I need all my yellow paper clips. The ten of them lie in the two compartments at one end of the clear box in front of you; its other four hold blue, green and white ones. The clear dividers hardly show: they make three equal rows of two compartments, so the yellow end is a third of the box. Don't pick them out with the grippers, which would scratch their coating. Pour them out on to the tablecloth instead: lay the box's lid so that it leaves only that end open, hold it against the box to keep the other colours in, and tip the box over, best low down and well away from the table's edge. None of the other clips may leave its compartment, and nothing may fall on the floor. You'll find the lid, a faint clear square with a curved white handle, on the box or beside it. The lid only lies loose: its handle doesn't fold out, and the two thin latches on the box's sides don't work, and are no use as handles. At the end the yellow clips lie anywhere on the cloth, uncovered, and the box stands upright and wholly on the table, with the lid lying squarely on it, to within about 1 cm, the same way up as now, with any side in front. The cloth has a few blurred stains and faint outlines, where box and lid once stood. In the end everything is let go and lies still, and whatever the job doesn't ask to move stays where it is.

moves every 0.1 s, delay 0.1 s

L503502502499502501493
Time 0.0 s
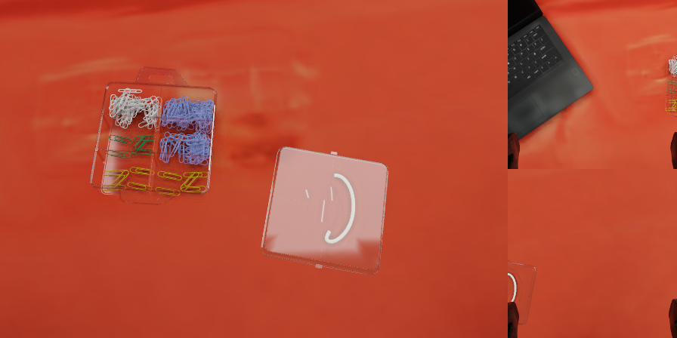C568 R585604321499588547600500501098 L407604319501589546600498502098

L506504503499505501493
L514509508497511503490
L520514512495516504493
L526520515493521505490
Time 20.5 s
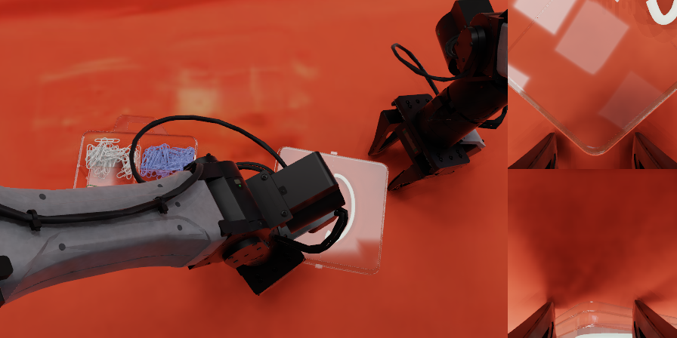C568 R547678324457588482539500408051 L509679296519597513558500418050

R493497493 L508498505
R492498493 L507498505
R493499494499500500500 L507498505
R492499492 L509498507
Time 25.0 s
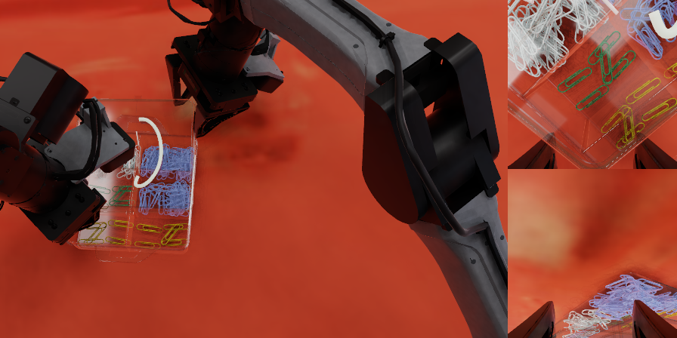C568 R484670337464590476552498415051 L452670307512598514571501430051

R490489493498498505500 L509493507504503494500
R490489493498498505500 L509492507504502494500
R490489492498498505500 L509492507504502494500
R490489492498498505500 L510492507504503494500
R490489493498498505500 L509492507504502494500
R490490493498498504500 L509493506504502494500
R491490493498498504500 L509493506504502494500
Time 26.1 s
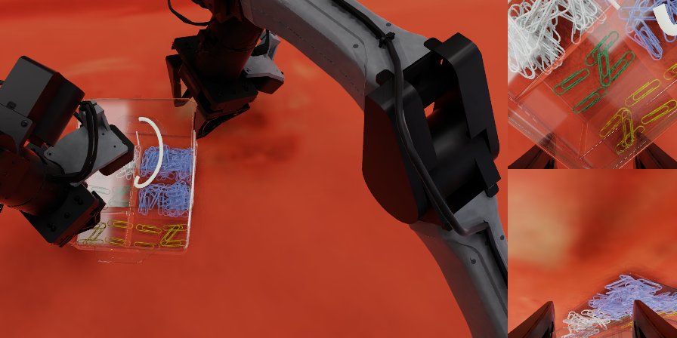C568 R484670337464590476552498415051 L452671307514598514571499429051

R492494495499499504500 L507494507503501497500
R492494495499499504500 L507494507503501497500
R492494495499499504500 L507494507503501497500
R492494495499499504500 L507494507503501497500
R492494495499499504500 L507494507503501497500
R492494495499499504500 L507494507503501497500
R492494495499499504500 L507494507503501497500
R492494495499499504500 L507494507503501497500
R496496498500499502500 L504497504502500498500
R500499502501500500500 L500500500500500500500
R500499502501500500529 L500500500500500500529
R499499502501500500529 L500500500500500500529
R500499503501500500517 L499500499499500501516
R503500509503502499500 L496501495498500502500
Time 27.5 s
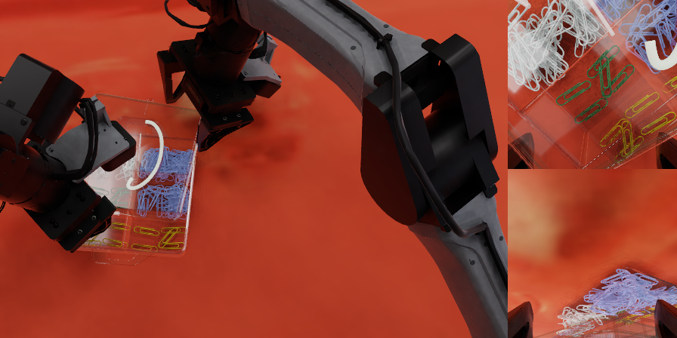C568 R483669334464589472553495416079 L453670308516597516570500429079

R503501513505502499500 L497501495498500502500
R503501516506502499500 L497501495498500502500
R506498512504502498500 L494498490496500503500
R509494508502502497500 L491496485493500504500
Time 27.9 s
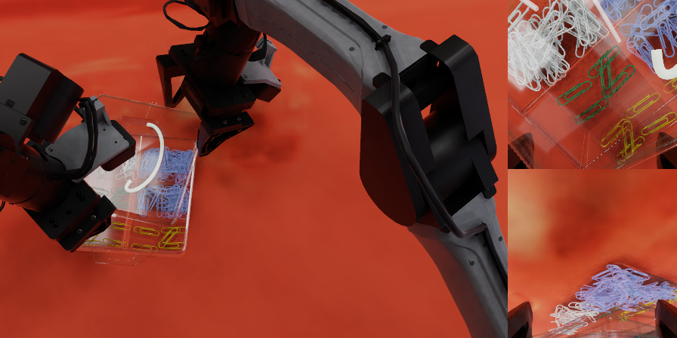C568 R483669333464589471554494416080 L453670308516597515570500429080

R514479502499502495500 L490478483493500504500
R520466497496502492500 L489462483493500504500
R519461506500501496500 L494455491497502504491
R518470516504500499500 L500458498500504503491
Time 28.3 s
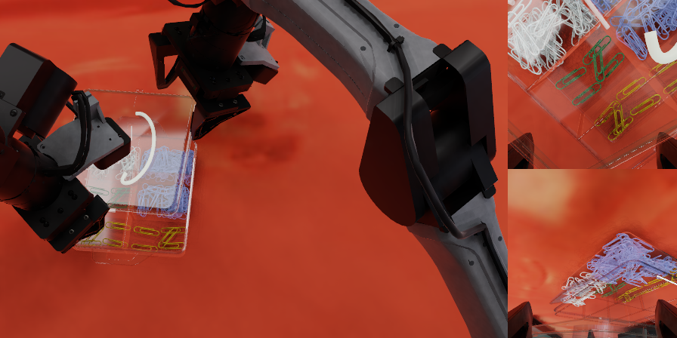C568 R481657335460588475554500416080 L453663306516598513570498429078

R526487520506496501500 L506473497499511505486
R531498522508492504500 L510483493497518508491
R537499520511488505506 L513489489496523510485
R539487521516486509506 L512493488494525513490
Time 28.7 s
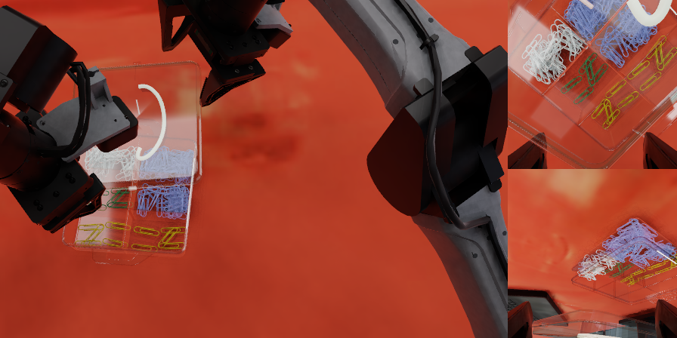C568 R485650341455587479556509418081 L458652307518597514561500421061

R540471523523485512506 L508494485494525514485
R542465523527485512500 L504495483493524516490
R547472522528486510500 L500497480492524518486
R550481522528487507500 L498498479492524520491
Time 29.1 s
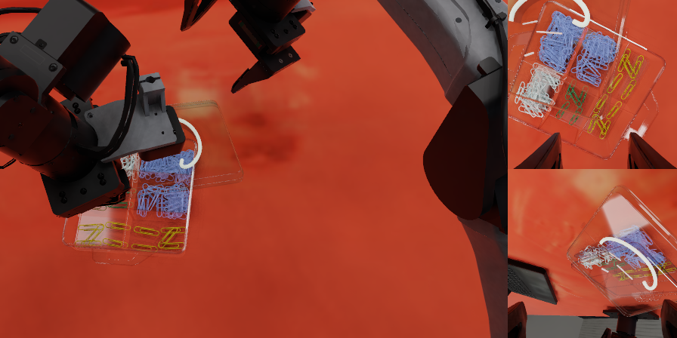C568 R492642343444581484564531430088 L468647306518598510536503407042

R549489518528487505505 L495499479492524520488
R548491514529488504505 L492499480493524521492
R548491510530488503505 L488500483494519520500
R548490508531488503500 L485502485495515519500
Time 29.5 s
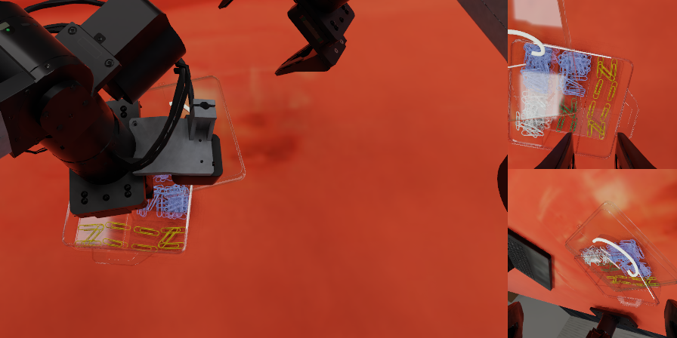C568 R504636345436576494567552447092 L475643303514599504510503401028

R547490507533489502500 L479505488495508517500
R547493505533489500500 L476506491496504516500
R545497502532490499500 L475507494496500515500
R541499502530491498500 L477507496497499514500
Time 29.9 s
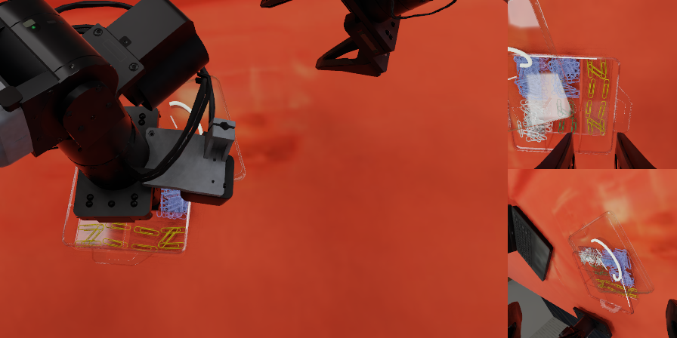C568 R514632344429570506566569470094 L476642300510599502498502400028

R535502502525494496500 L478507496497499513500
R530504503522496495500 L479507496497498513500
R527506503519497495500 L481506496497498511500
R527507502516498495500 L484503496497498509500
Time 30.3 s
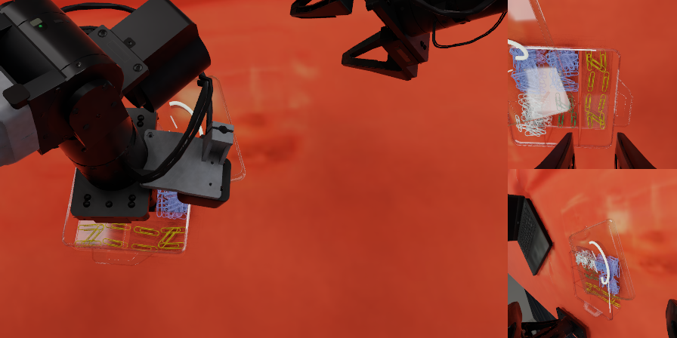C568 R521630342426565514565576492094 L474643300505600501498501400028

R527507503514500495500 L489501497498499506500
R526507503513500494500 L494500497499499503500
R523507503510501494500 L497500498
R523507503510502494500
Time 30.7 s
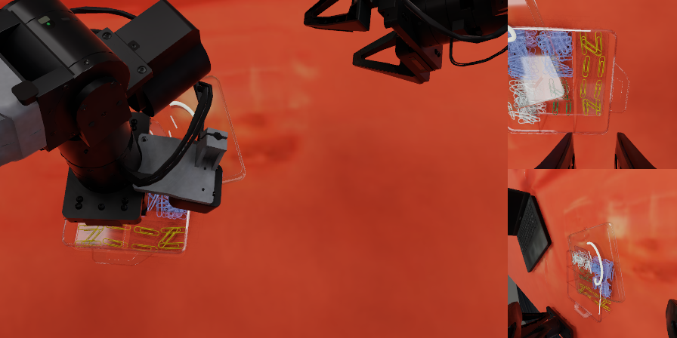C568 R524630341424563518564577503094 L471644299499600499498499400028

R523509502509502494500
R523510501508502494500
R521509504507503494500
R519509505505503494500
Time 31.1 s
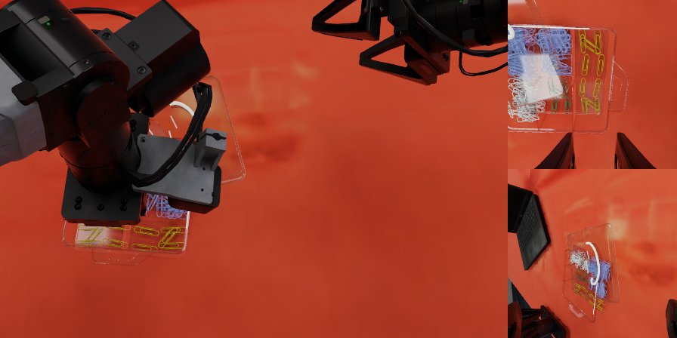C568 R526629340424561520564577509094 L471644299498600499498499400028

R518510505504504494500
R518510505503504494500
R518510505502505494500
R516508504502505494500
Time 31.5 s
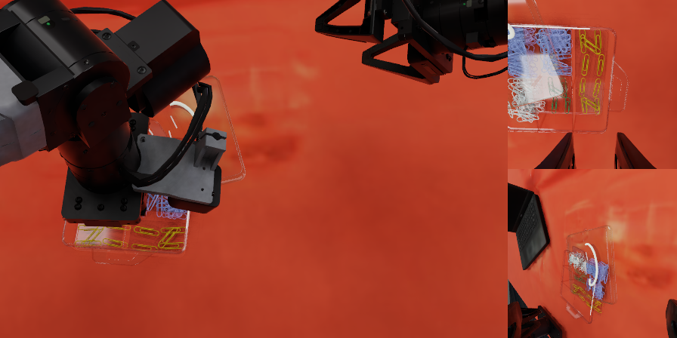C568 R527630340424561522564576511094 L471644299498600499499499400028

R511506503501503495500
R506504502501502497500
R503503502
R501502501
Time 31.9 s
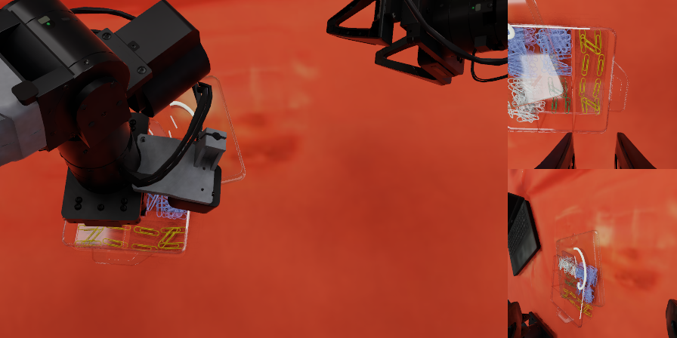C568 R530631341427563525567573511094 L471644299498600499499499400028

hold
hold
hold
hold
L504499504500498499511
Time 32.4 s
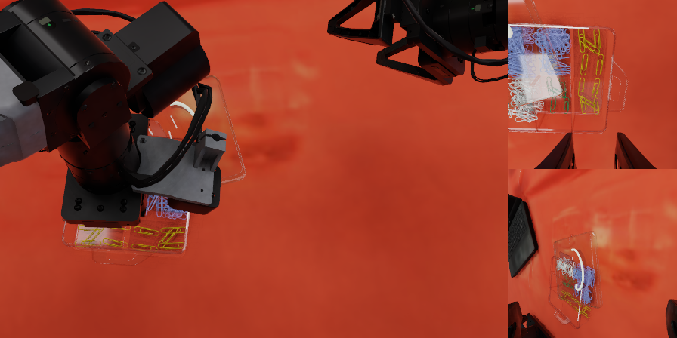C568 R530631341427564525568573511094 L471644299498600499499499400028

L507499509500496499511
L515499521501490499517
L523499533501484499511
L520500531501485499506
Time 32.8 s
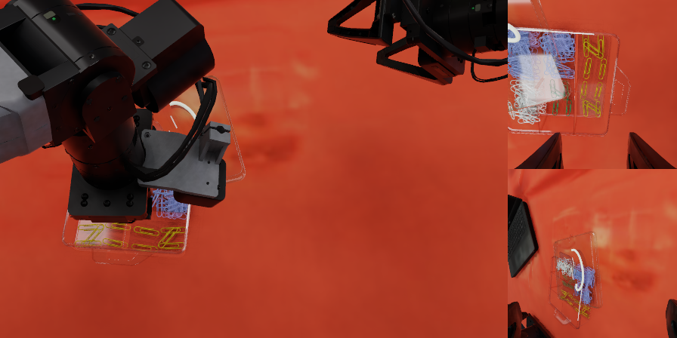C568 R530631341427564526568573511094 L473643302499600499503499400046

L518503532500483499512
L518504533500482499512
L518503533500483499506
L518507535500481500511
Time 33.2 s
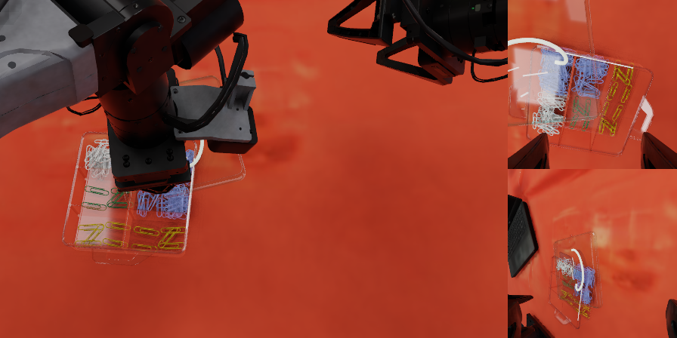C568 R530631341427564525568573511094 L480644312502600501519501402060

L517510535500480500511
L514509532500482500507
L513513534500481500512
L513515536499480500511
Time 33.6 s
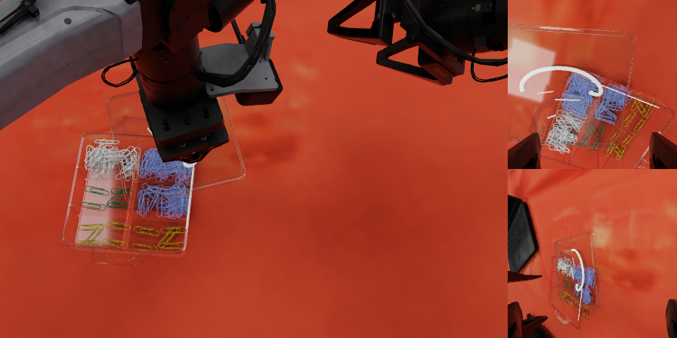C568 R530631341427564525568573510094 L486646322503600503535501406074

L511514532500482500506
L510518533499481500512
L508519531499481500511
L509517532500482499506
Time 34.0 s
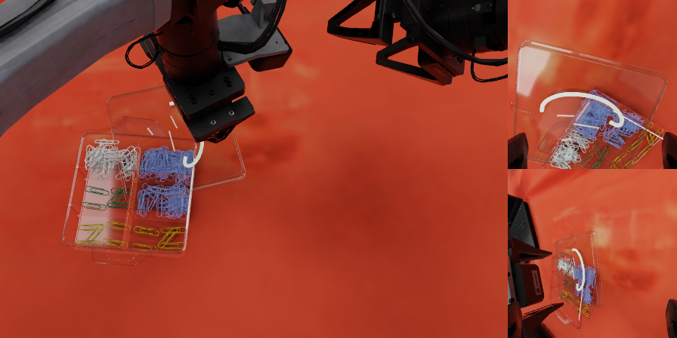C568 R530631341427564525567573510094 L490649331504600503551501414090

L506518528499484500505
L504517523499486500505
L503516519499488500500
L501515515499489501500
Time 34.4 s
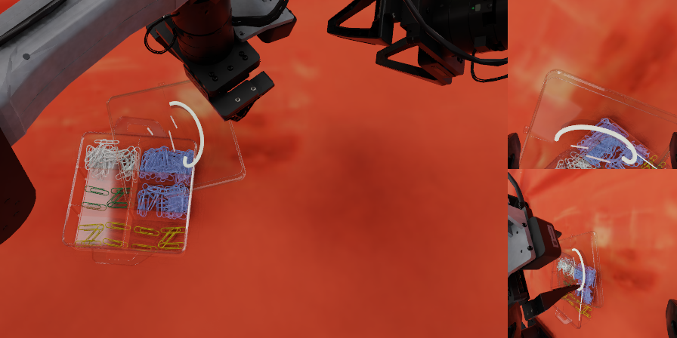C568 R530631341427564525567573510094 L493653339505600505563501422097

L501514514499491501500
L501512514500492501500
L499512513499493501500
L498513512499494502500
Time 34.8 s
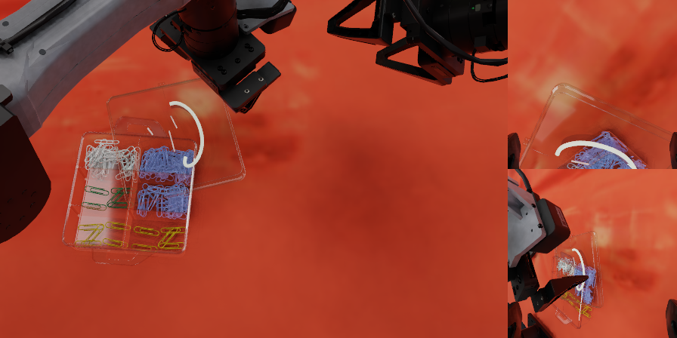C568 R530631341427564525567573510094 L494655342506600505569500427097

L498513512499494502500
L497513510499495502500
L497511507499496502500
L496510506499497502500
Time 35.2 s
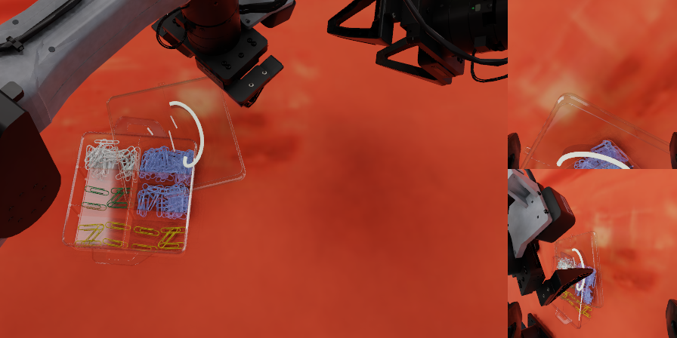C568 R530631341427564525567573510094 L494657345506600506572500430097

L496509506499498502500
L496509506
L497509506
L497509505
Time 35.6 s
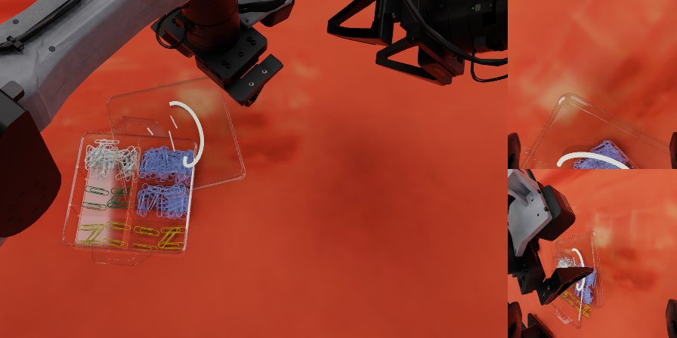C568 R530631341427564525567573510094 L494657345506600506573500431097

L497508504
L497505502
L498501501
L499499501
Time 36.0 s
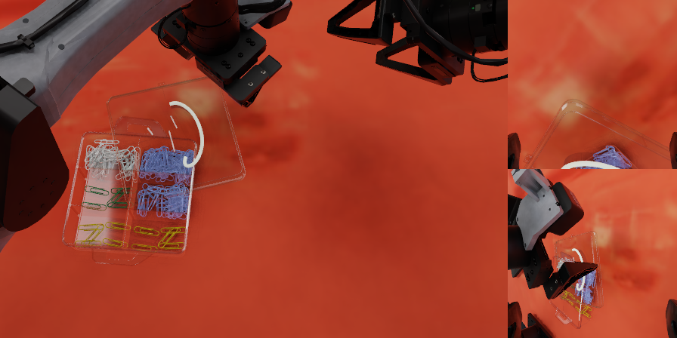C568 R530631341427564525567573510094 L494659346504600504573499432097

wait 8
L499503500
L499507500499500501500
L498517499497500503500
L497526499495500504500
L496530498494500505500
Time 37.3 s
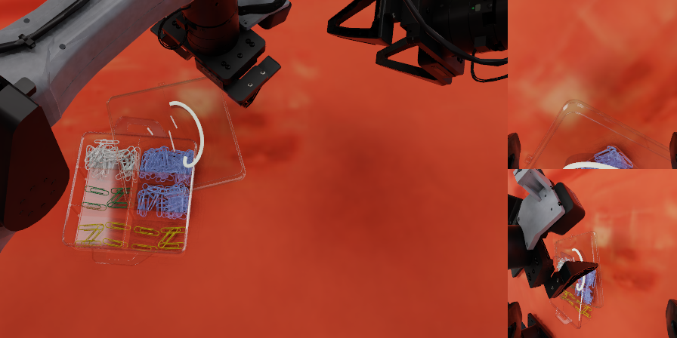C568 R530631341427564525567573510094 L493660346504600504573500432097

L496529498494500505500
L495517496496500503500
L494508494
L492504490
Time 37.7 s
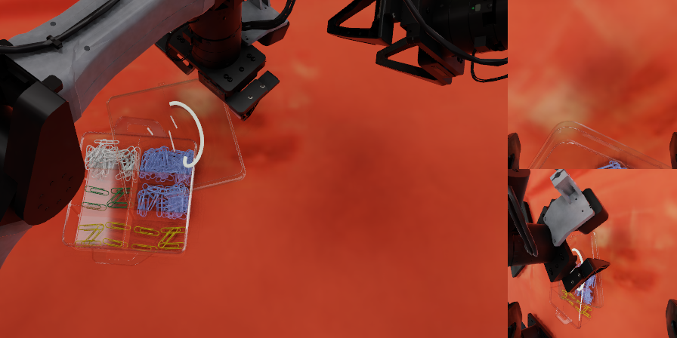C568 R530631341427564525567573510094 L493668345499600499573499432097

L491500487500501500500
L492490489503505497500
L493483491505508496500
L493483491505512495500
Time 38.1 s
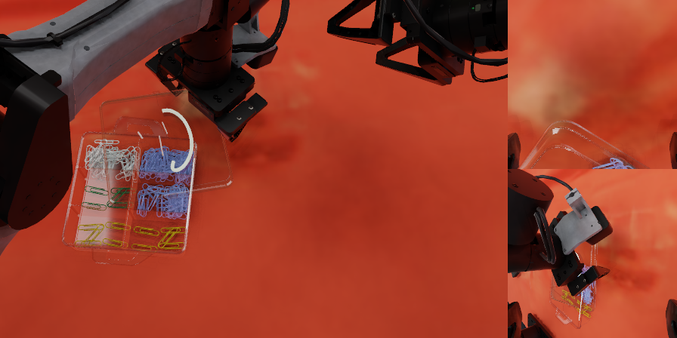C568 R530631341427564525567573510094 L489673340496600494573499431097

L493487490504513496500
L492491488503514497500
L491492488503515497500
L491492487502515497500
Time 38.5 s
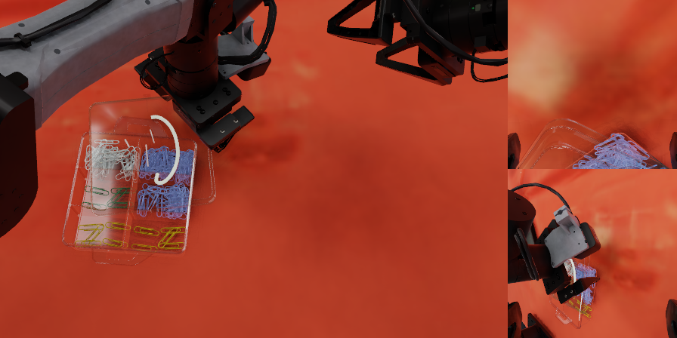C568 R530631341427564525567573510094 L485671336497600496565499424097

L491491487503516497500
L493491490503514497500
L495491492503512497500
L498492497502508497500
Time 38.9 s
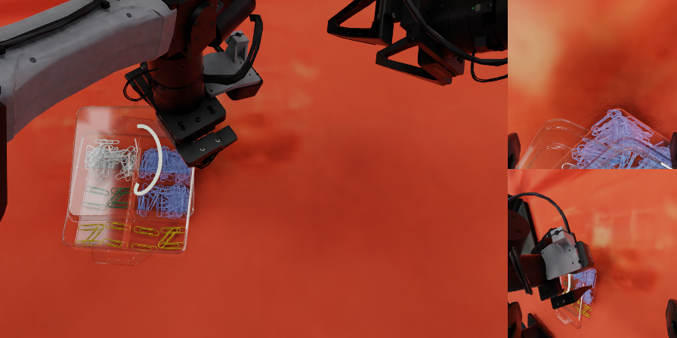C568 R530631341427564525567573510094 L482671331497600496556498417097

L500493498502505498500
L500493499502504498500
L500493499502503498500
L503492501501503498500
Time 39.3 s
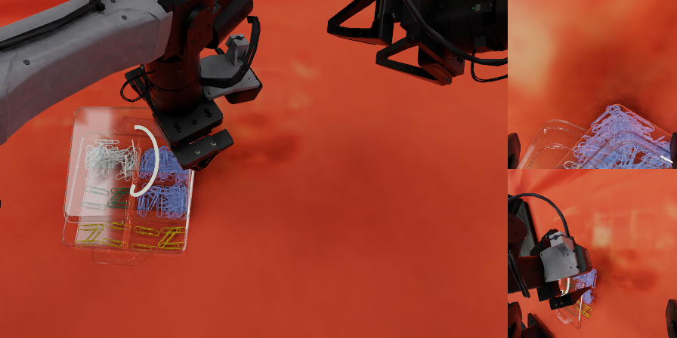C568 R530631341427564525567573510094 L482670331498600497553498415097

L506491504501502498500
L509485507
L511480509
L508469505
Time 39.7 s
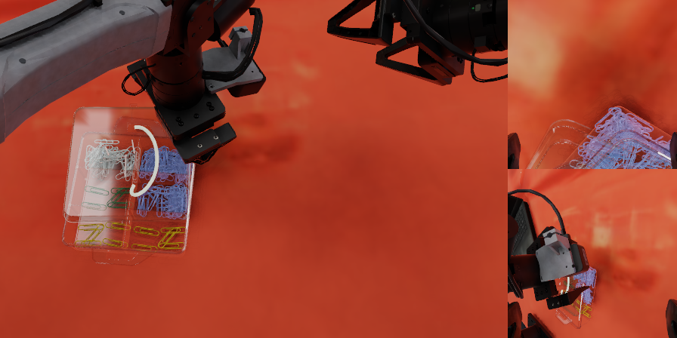C568 R530631341427564525567573510094 L484667333500600500552500414097

L503463499498501502500
L498467492496502503491
L495474487495503504491
L490484473494509505479
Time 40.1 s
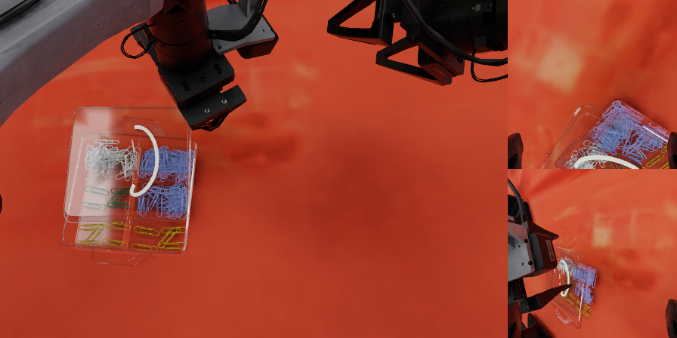C568 R530631341427564525567573510094 L486653337503600504552502414092

L489487463494514505484
L486485455496519503475
L486479451498522501483
L489478457500521499491
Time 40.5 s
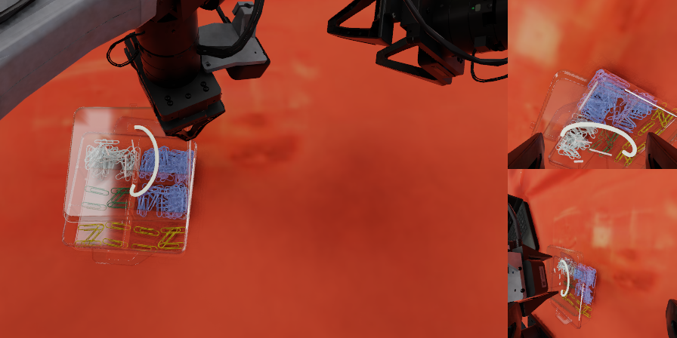C568 R530631341427564525567573510094 L482651327498600498542499409062

L488483461501521498484
L487489461500521499484
L486494462500520500491
L489495467500518499486
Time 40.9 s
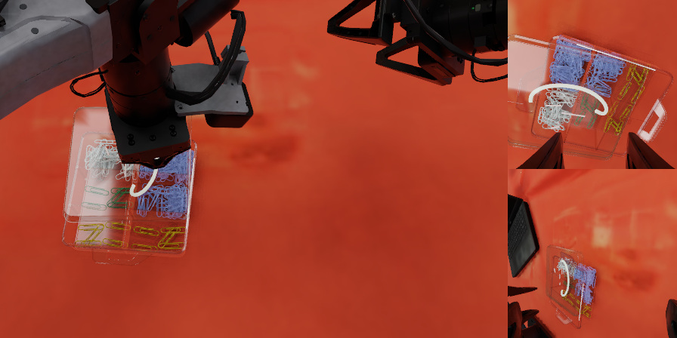C568 R530631341427564525567573510094 L477645314498600498524498403042

L491496473501516498486
L492498478501514498492
L494499481501512498500
L496499484500510498500
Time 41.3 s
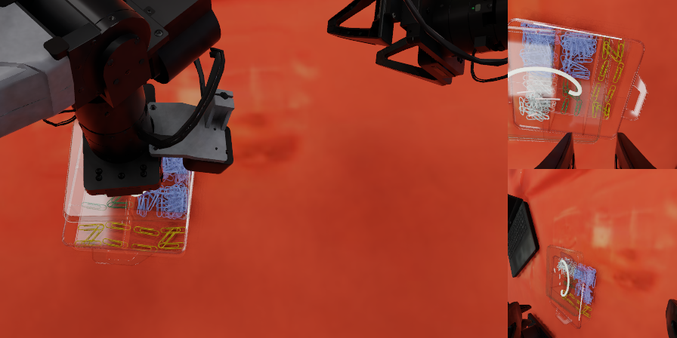C568 R530631341427564525567573510094 L472644306497600498511498401028

L497499487500509499500
L498500488500508499500
L498500488500507499500
L497500488500507499500
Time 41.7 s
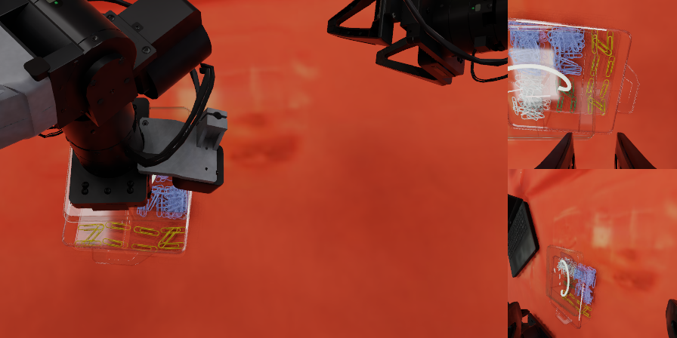C568 R530631341427564525567573510094 L471644303498600498504499400028

L497500488500506499500
L498500490500506499500
L500500492500504499500
L501500495500503499500
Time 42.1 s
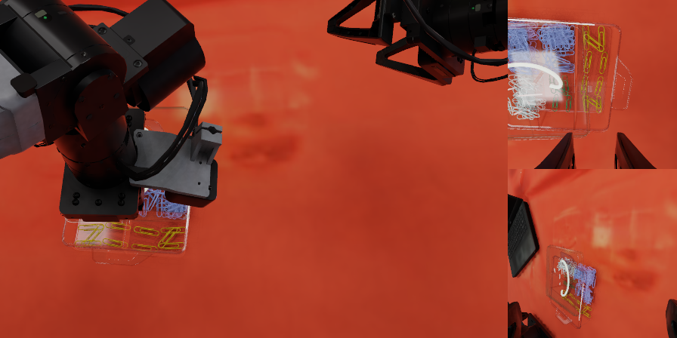C568 R530631341427564525567573510094 L470644300498600499500499400028

L501500495
L501500495
L501500495
L501500496
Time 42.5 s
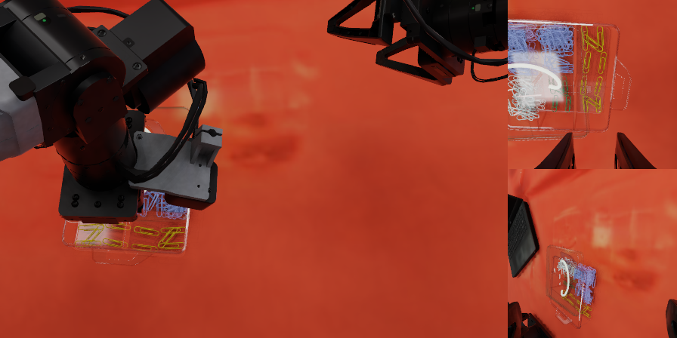C568 R530631341427564525567573510094 L470644300498600499499499400028

L501500498
hold
hold
hold
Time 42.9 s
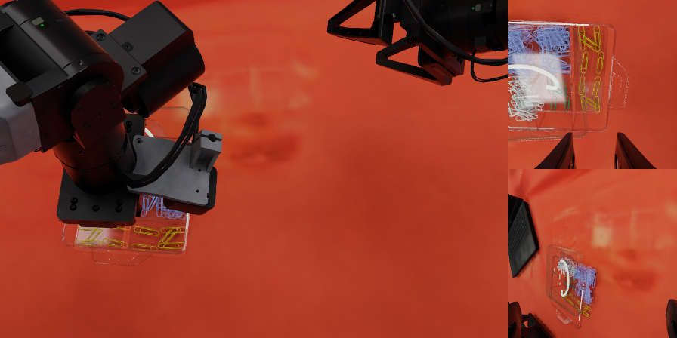C568 R530631341427564525567573510094 L470644299498600499498499400028

L495503504500500500514
L490505508500500500514
L479509516500500500523
L471511524500500499515
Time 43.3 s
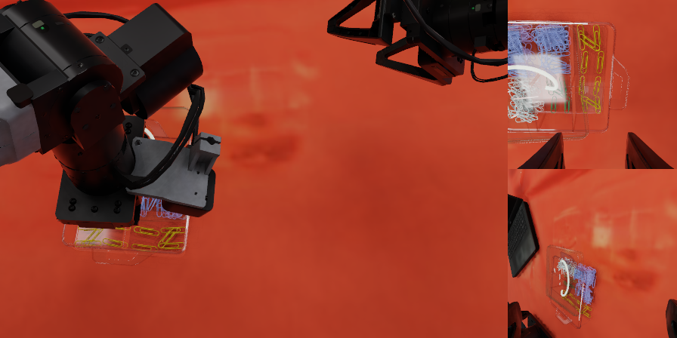C568 R530631341427564525567573510094 L469645300498600499497499400045

L468512527500500499508
L469512528501502499515
L471512528501503498515
L469514529501503499508
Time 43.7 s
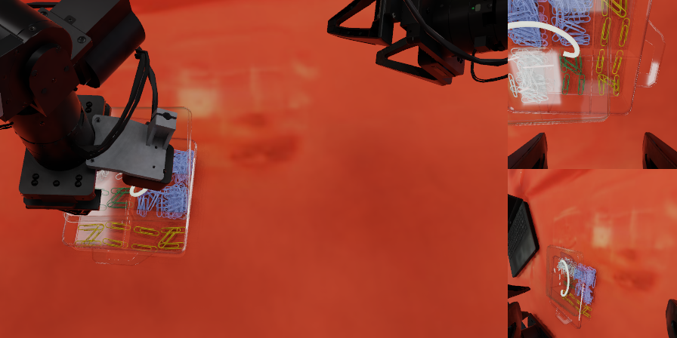C568 R530631341427564525567573510094 L458649307498600498499498400066

L477511522500503499500
L478513522500503499514
L476517523499504500514
L471521525498502500508
